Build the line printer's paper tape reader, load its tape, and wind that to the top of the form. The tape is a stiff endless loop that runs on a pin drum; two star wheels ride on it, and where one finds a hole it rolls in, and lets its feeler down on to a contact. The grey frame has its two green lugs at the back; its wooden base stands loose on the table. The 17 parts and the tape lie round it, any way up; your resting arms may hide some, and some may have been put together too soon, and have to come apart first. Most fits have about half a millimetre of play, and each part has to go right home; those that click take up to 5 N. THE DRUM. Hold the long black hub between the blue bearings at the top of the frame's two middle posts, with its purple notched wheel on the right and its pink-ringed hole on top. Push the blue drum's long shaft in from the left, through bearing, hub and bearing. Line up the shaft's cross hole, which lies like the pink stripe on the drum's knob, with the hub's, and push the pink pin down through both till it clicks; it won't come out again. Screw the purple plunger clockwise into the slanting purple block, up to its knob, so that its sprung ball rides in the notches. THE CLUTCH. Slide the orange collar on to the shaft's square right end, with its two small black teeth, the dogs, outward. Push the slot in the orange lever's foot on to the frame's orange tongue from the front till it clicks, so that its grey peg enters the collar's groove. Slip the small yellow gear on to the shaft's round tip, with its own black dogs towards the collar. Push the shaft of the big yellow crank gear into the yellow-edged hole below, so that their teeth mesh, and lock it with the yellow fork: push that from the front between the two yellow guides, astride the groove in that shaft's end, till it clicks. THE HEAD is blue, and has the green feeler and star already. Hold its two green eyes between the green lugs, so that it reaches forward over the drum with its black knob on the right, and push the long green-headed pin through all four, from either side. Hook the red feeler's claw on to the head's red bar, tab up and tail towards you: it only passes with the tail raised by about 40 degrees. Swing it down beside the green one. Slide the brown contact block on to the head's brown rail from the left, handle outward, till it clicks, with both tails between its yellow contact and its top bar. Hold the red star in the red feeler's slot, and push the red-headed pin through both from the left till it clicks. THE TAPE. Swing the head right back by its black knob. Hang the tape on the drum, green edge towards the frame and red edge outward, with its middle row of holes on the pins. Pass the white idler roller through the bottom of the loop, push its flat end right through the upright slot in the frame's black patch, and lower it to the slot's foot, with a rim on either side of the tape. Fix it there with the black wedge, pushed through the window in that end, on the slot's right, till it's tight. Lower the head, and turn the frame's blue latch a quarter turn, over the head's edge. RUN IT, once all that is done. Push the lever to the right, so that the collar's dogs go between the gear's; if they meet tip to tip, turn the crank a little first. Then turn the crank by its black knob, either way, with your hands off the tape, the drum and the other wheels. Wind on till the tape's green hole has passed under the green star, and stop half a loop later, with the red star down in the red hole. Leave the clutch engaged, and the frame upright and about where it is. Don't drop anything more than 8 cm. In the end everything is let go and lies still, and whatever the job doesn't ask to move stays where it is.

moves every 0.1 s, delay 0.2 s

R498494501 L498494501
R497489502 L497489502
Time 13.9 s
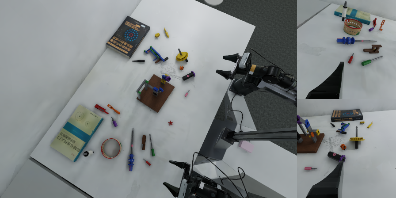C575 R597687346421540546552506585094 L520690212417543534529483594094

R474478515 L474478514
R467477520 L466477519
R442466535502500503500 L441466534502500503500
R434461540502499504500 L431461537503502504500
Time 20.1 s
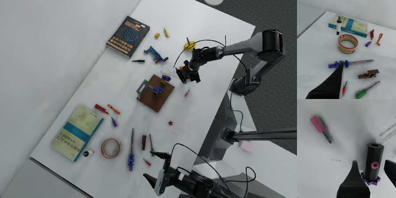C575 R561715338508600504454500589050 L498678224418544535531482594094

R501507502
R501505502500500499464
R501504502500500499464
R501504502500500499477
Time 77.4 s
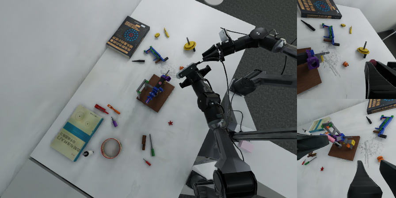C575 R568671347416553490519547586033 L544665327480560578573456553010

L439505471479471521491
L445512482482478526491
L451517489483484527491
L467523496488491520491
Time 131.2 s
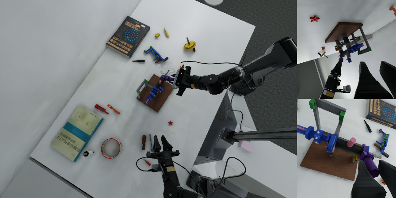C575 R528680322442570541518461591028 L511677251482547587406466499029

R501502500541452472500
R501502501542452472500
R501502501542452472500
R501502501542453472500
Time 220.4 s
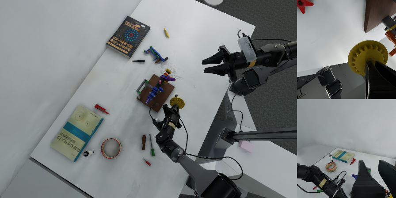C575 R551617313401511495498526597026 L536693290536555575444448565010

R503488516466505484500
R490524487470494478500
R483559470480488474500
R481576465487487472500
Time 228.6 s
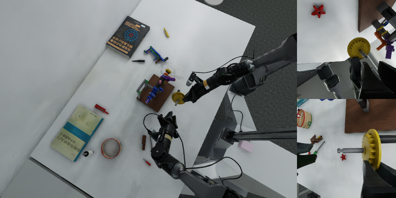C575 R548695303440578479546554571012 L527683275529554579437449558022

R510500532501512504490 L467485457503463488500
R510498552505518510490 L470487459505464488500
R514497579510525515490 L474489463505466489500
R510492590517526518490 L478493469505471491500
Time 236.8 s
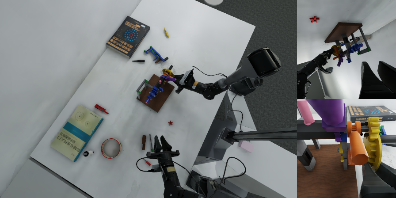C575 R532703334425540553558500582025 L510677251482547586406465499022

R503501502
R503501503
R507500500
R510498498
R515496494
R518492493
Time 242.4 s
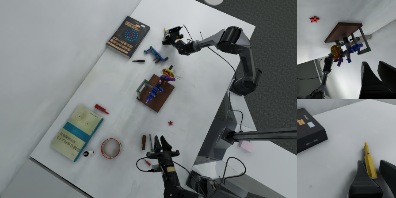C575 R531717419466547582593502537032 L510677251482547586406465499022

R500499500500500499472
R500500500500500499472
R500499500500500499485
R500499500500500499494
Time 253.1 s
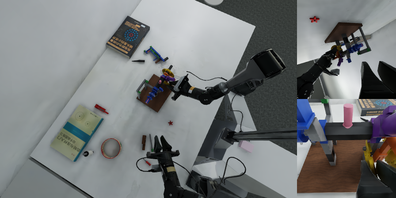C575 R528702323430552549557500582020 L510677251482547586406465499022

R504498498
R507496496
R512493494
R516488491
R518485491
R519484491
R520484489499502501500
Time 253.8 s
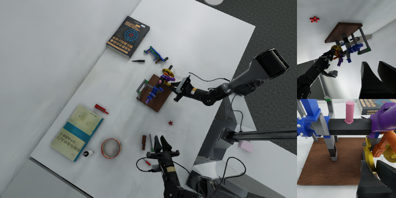C575 R531700320429552548556500583020 L510677251482547586406465499022

R521483487498502502500
R514488481489502506500
R507492476480502509500
R500499468469503512500
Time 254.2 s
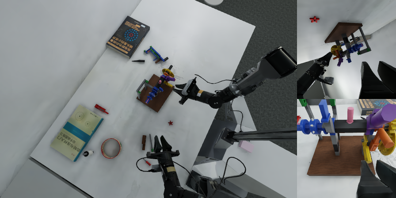C575 R536696315428552546556503583020 L510677251482547586406465499022

R496503461462502512500
R495506455457502510500
R495506453455502508500
R496501449453501505505
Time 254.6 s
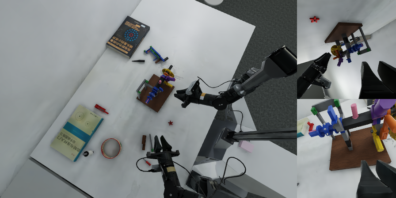C575 R535697303423558526556544570020 L510677251482547586406465499022

R496495445453499502505
R497479440454492498506
R497464436456487497500
R502442440464479496505
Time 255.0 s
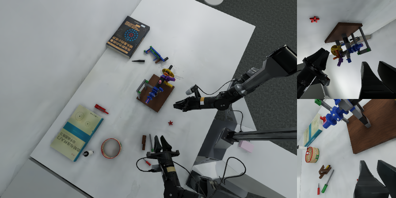C575 R535698288422562499555571544025 L510677251482547586406465499022

R509427447471474495500
R516426467485473497505
R515446486494481498500
R519449500502483498500
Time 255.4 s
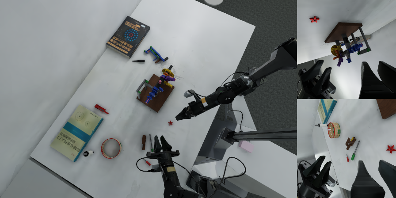C575 R536678270431558458550581530031 L510677251482547586406465499022

R522449522512485499500
R527442539519486500500
R524452560525493499506
R519465572528500497506
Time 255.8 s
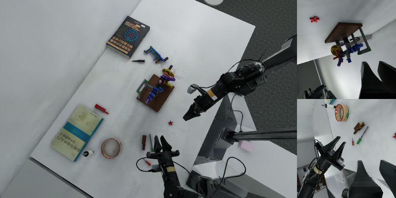C575 R543660277441565453544575549034 L510677251482547586406465499022

R511478580528508495506
R505485584528513494500
R497492585526517494505
R491497585525519494500
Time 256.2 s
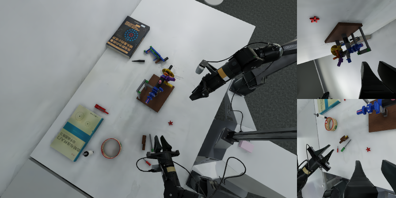C575 R545654299443578476550557566041 L510677251482547586406465499022

R482508581523519494505
R475518577521518493500
R468529570519515493505
R464536564517512493500
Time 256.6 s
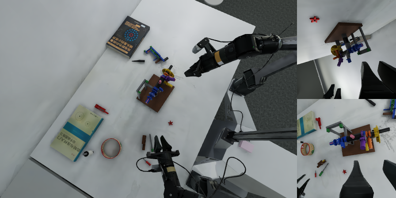C575 R540657329448584513568532566047 L510677251482547586406465499022

R463541560515509494500
R462543558513507496500
R465545556512506496500
R466547555512505496500
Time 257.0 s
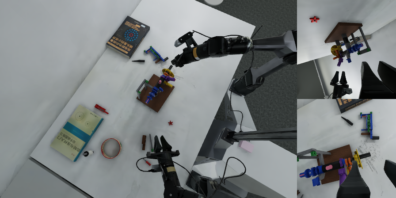C575 R529673349459585533577513562049 L510677251482547586406465499022

R469550553510503496500
R471551552508502497500
R473549544506501499500
R475546537504501501500
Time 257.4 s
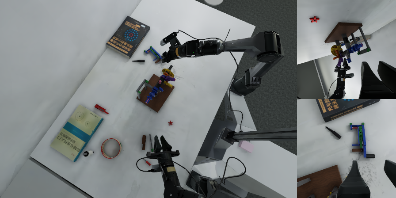C575 R521691366467584543580500560049 L510677251482547586406465499022

R478537528
R481531522
R485520516
R488514512
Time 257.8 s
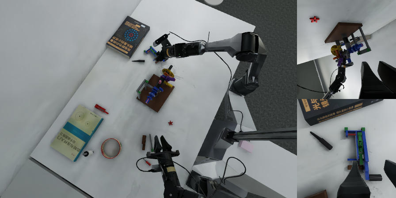C575 R516706375468583546580498560049 L510677251482547586406465499022

R492505507
R494500504
R495497502
R496496502
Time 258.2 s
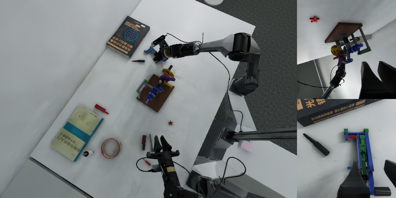C575 R514709377468583546580498560049 L510677251482547586406465499022

R496496502
R496496501
R497497501
R498498501
hold
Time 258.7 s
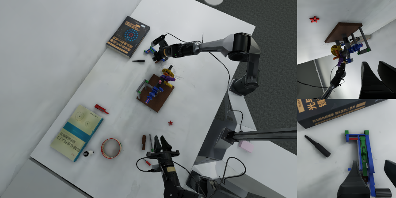C575 R513708377467582546580499560050 L510677251482547586406465499022

hold
hold
hold
R497503504503500502500
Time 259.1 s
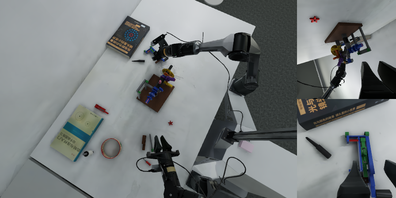C575 R513708378466582546580500559050 L510677251482547586406465499022

R494505508506500505500
R492507511508500507500
R492510511510500507500
R492511511510500507500
R493511511510500507500
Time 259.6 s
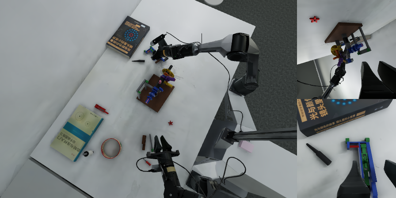C575 R510709382460574554581501559050 L510677251482547586406465499022

R496508506507500505500
R496508505504500502500
R497508504
R497508505
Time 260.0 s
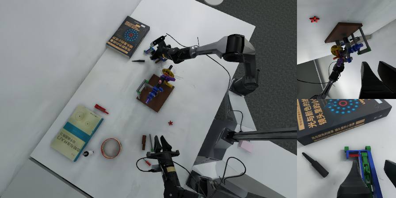C575 R508712385456568558580501559050 L510677251482547586406465499022

R496506505
R497504504
R498504505
R497504506
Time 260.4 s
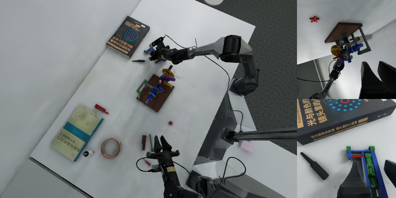C575 R507714385456568558580501560050 L510677251482547586406465499022

R497504506
R499502504
R500501502
R501500501501500500464
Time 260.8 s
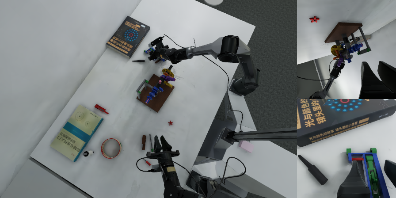C575 R506716387456568558580502559050 L510677251482547586406465499022

R501500501501500500464
R501500501501500500478
R502501500500500499488
R502501500500500499488
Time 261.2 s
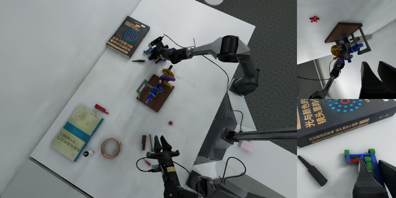C575 R505715387455567559580501560026 L510677251482547586406465499022

R502501500500500499488
hold
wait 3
R501492499
R500483499
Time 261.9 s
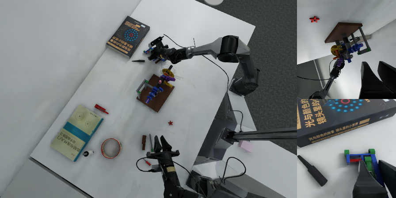C575 R505715387455568559580501560026 L510677251482547586406465499022

R497470496
R494457493501501502490
R492461495502500503490
R493472496502500503490
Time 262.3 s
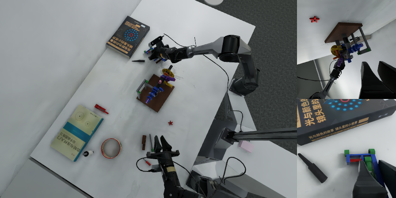C575 R506710386457569558580500559026 L510677251482547586406465499022

R495484498
R496489499
R496489499
R496489499
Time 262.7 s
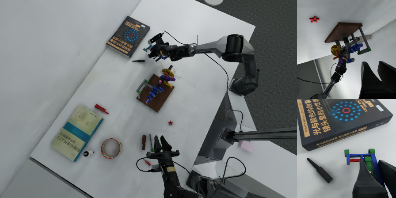C575 R505707386457569558580500560026 L510677251482547586406465499022

R496490499
R497492499
R498495500
hold
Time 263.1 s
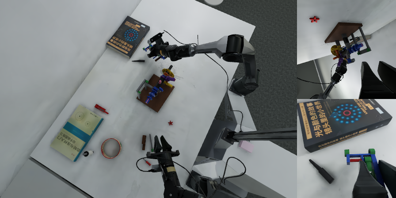C575 R504705385456567559580501560026 L510677251482547586406465499022

hold
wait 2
R494484486
R487468472501500501490
R484456454500499501490
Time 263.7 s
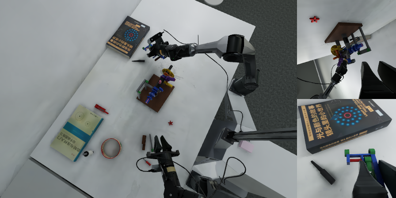C575 R503702384456567559581501559026 L510677251482547586406465499022

R483451444499498501490
R488456439497497499490
R493461438496497498490
R498467436495495497490
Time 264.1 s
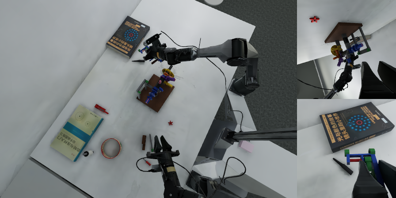C575 R497686366453567558579503561026 L510677251482547586406465499022

R501469435494494496490
R504473435495492495490
R507475435495491495490
R510479436498490494490
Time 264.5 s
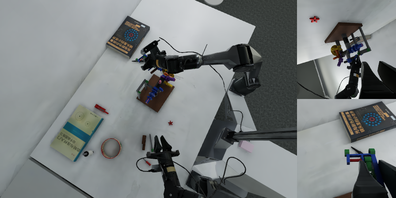C575 R496676347452571552576504565026 L510677251482547586406465499022

R511480436499489494490
R510487438506487494490
R509492441512485495490
R506504455513487496490
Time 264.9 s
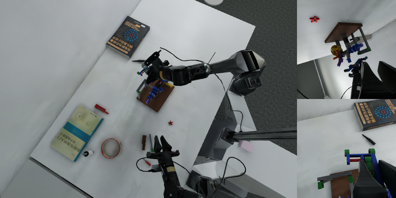C575 R500669325451575545568500574026 L510677251482547586406465499022

R503513470513490498490
R500520487509495498490
R498522498505498499490
R496516501
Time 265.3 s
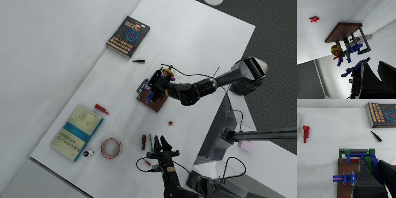C575 R502671311448571548557487581026 L510677251482547586406465499022

R495513501
R495508501
R495507502
R495507502
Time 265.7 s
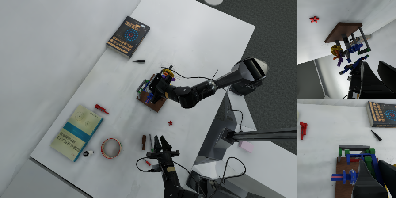C575 R502673311448571548557487581026 L510677251482547586406465499022

R495507502
R496507501
R498506501
R499503501
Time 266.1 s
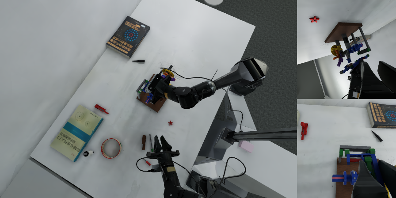C575 R501674311447570548556487582026 L510677251482547586406465499022

hold
hold
hold
hold
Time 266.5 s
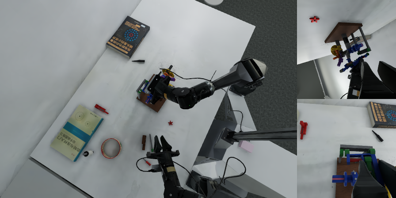C575 R501675311448570548556486582026 L510677251482547586406465499022

R500500501
R500500501499501501490
R500500502499502501490
hold
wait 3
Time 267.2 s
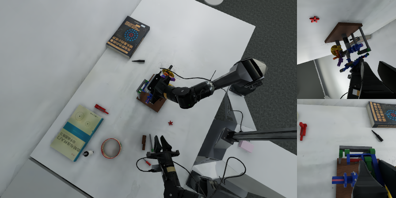C575 R501675312448570548558487581026 L510677251482547586406465499022

hold
R501503501
R501506500
R500506500
R500505500
R500505499499500501490
R500504499
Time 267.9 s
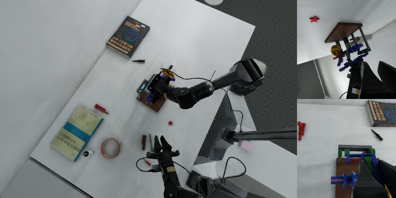C575 R502677312448570549558487580026 L510677251482547586406465499022

hold
R498499497
R496499495
R496499495
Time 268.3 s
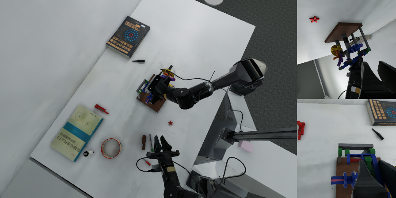C575 R502678312448570549558488580026 L510677251482547586406465499022

R498498496
R500498498
R500498499
R500498499
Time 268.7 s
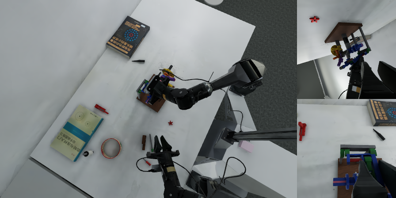C575 R500678312448570548559488580026 L510677251482547586406465499022

R500498498
R501499498
hold
hold
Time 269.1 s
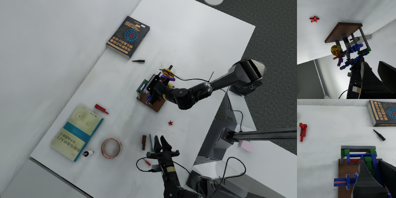C575 R500677311447570548559489580026 L510677251482547586406465499022

hold
R501502500497500501490
R501503501495500503490
R501504501492500505490
R501503499490500507490
R500504500491500506490
R500503501492500505490
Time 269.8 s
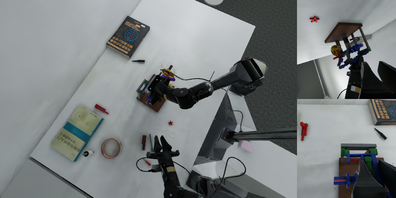C575 R501679311445571545558493581026 L510677251482547586406465499022

R499501501495500504490
R499501501496500503490
R499500501497500502490
R499501502
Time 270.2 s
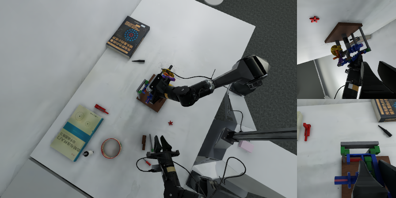C575 R501681311443571542559499581026 L510677251482547586406465499022

R498501503
R498501503
R498501503
R499501502
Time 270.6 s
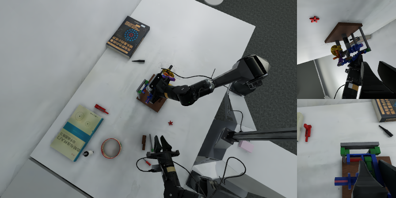C575 R500681312443571541558500581026 L510677251482547586406465499022

R499501502
R500501502
hold
hold
